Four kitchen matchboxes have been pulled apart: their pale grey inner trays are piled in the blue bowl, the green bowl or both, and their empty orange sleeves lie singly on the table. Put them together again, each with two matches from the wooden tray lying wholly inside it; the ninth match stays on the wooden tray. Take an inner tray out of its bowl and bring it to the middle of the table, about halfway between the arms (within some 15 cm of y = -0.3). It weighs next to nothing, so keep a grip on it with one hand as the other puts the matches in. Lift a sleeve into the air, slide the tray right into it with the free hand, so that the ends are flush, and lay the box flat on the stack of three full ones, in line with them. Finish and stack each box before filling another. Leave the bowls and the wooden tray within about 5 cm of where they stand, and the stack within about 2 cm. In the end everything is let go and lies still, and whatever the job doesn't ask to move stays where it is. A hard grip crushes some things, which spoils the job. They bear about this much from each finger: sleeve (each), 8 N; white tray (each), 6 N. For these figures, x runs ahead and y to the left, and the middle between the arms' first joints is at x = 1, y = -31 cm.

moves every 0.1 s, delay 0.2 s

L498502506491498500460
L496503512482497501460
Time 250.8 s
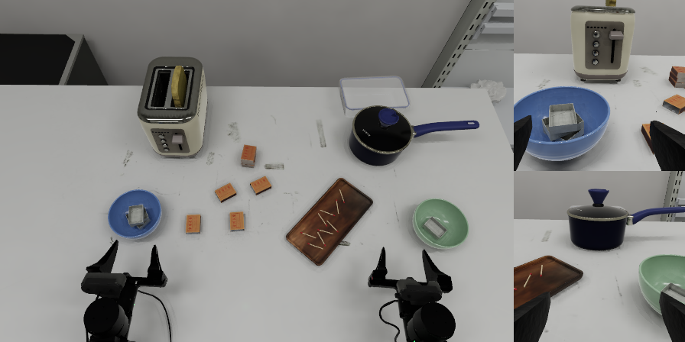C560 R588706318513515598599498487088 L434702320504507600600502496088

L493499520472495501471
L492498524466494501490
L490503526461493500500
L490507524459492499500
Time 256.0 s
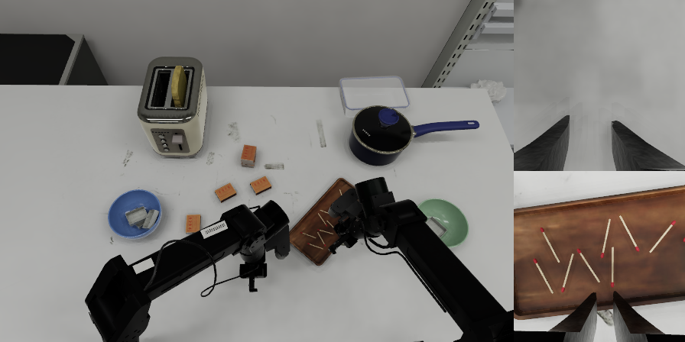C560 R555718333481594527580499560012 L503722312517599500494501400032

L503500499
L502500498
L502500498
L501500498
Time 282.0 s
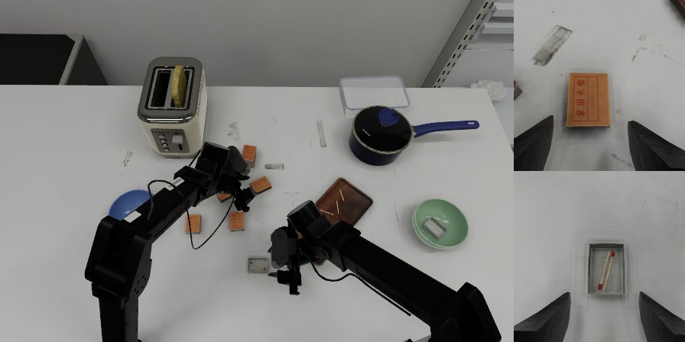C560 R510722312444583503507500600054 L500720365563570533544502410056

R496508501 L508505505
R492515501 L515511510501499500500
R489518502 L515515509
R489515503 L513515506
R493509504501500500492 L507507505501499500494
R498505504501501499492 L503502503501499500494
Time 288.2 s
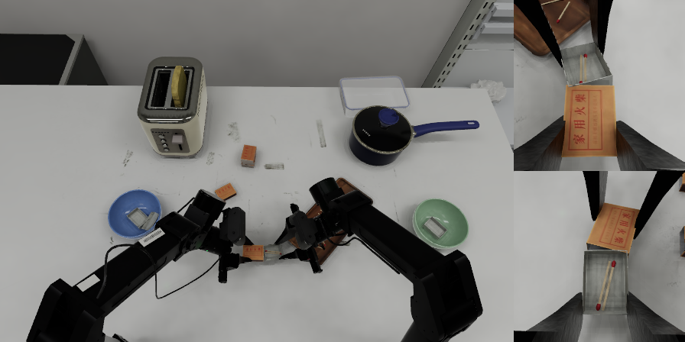C560 R515718318430570483478502598034 L499714316572570498496502400037

R499495500502510489500
R499495500502512490500
R498496499502513493500
R497496499502513495500 L499501502
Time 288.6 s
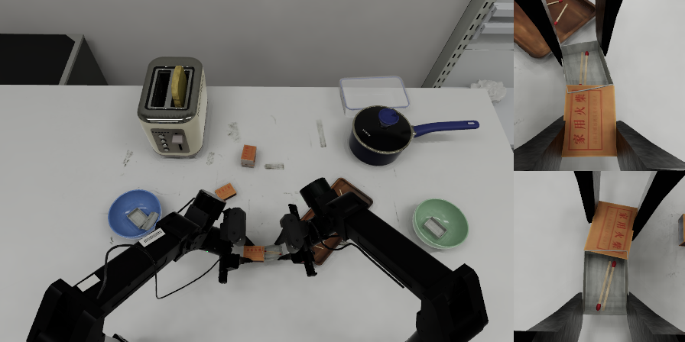C560 R515717317442581491487502599034 L500714316572569497495501400037

R496497499502511497500 L498501502
R495498499501510497500 L498501502
R497498500501506499500 L499501502
R498498501501503500500 L499501502
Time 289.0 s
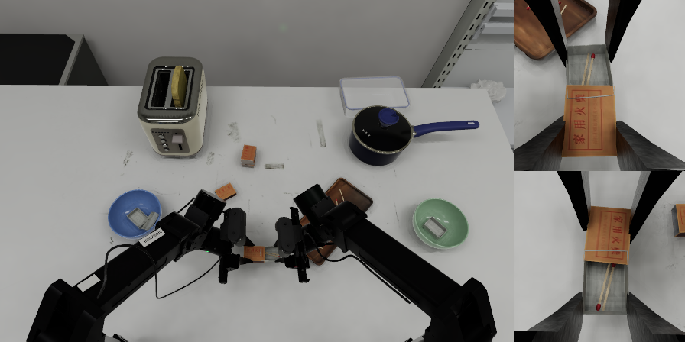C560 R514716316447585499500501600034 L500714316572569497495501400037

R500498502
R500498502
R500498502
R500498502
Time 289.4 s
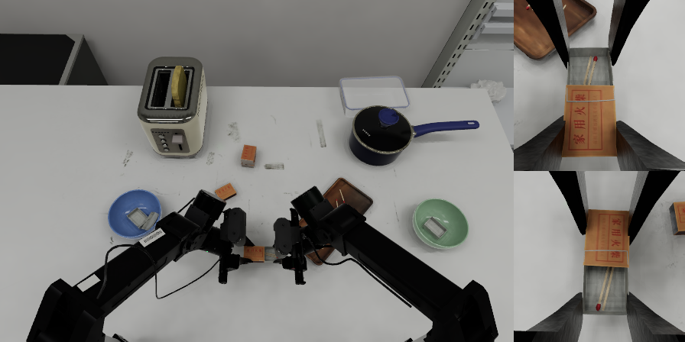C560 R513716316448585501503501600034 L500714316572569497495501400037

hold
hold
hold
hold
hold
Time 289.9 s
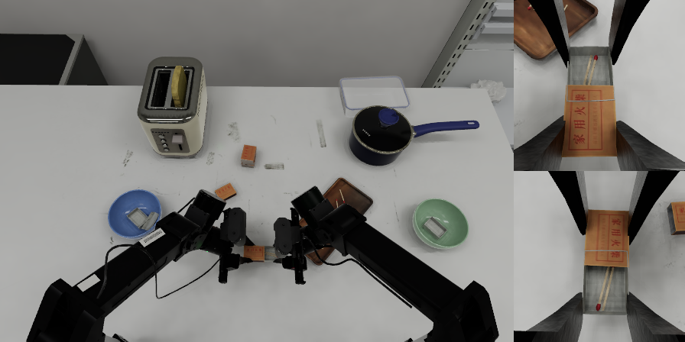C560 R513716316448585502504500600034 L500714316572569498495502400037

hold
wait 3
R495500500
R491501500
R488500500
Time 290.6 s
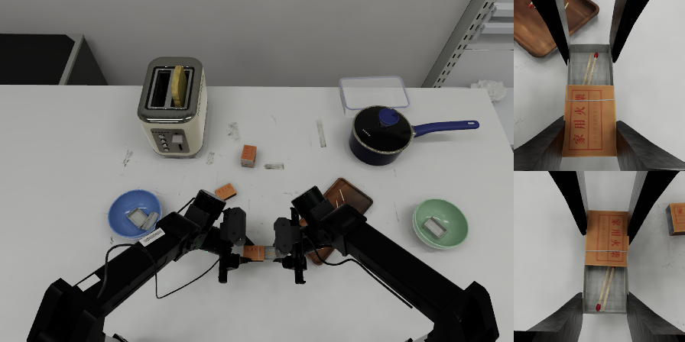C560 R513715316448585502504500600034 L500715316572570498495502400037

R487500501
R491500501500500500508
R495500501500500500508
R498501501500500500505
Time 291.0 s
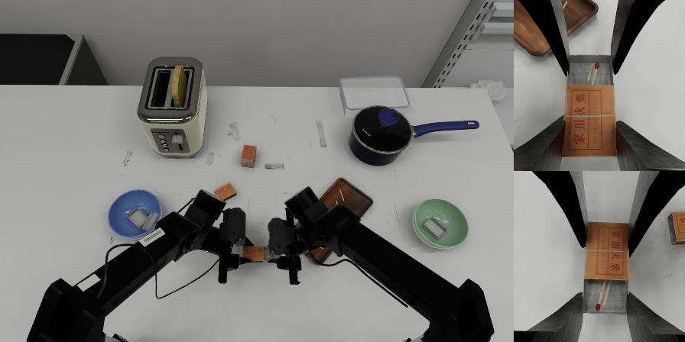C560 R510715316448585502504500600035 L499715316571570498495501400037

R498501502
R498501502
R499501501
R505500501501501504500
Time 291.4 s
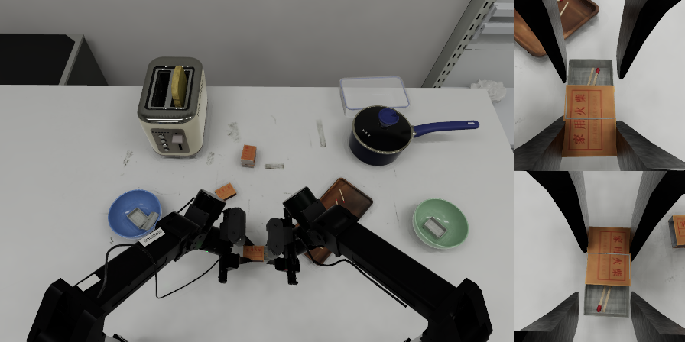C560 R509716316448585502504500600040 L500715316572570498495502400037

R510500501501502508500
R515500501501502510500
R514499501501502511500
R508498501501500507500
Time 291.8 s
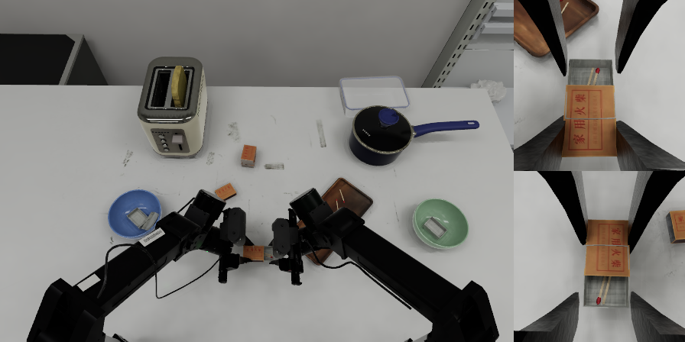C560 R512716316443582503506500600040 L500715316572570498495502400037

R502498501501500503500
R498499500501499501491
R498500500501499500491
R494500499501500500494
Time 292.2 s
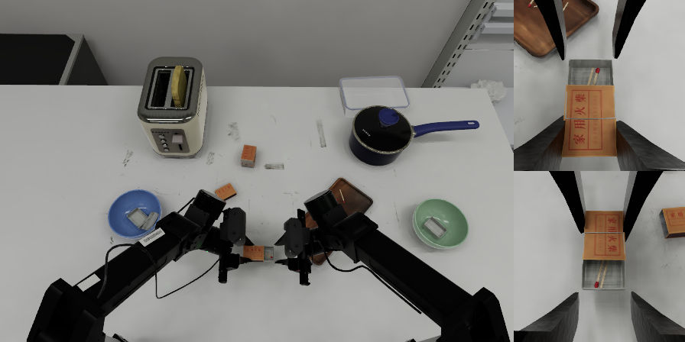C560 R514716317437578504507501600039 L500715316572570498495502400037

R490500500
R492500501
R495501503
R494501503
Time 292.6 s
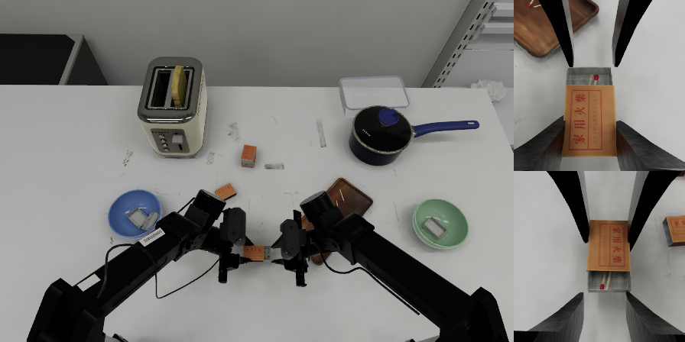C560 R511715316436577504506500600032 L500715316572570498495502400037

R493501503
R495501503
R497501503
R497501502
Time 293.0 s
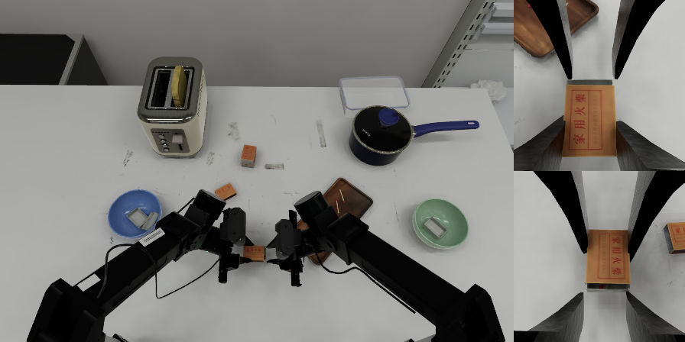C560 R509716316436577504506500600032 L500714316572570498495502400037

R497500502
R497500503
R498500503
R499500502
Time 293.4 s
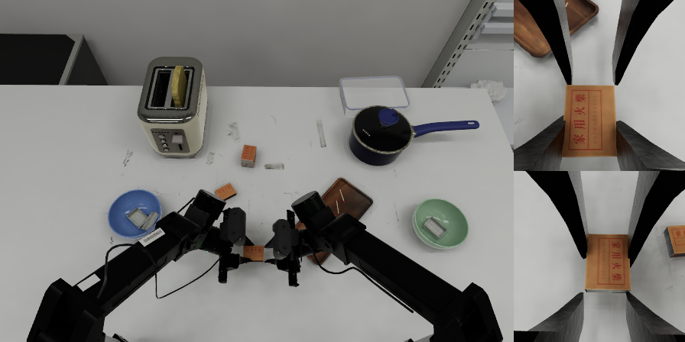C560 R508716316437577504507500600032 L500714316572570498495502400037

hold
hold
hold
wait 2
R513493502500501499500 L495496508500493500500
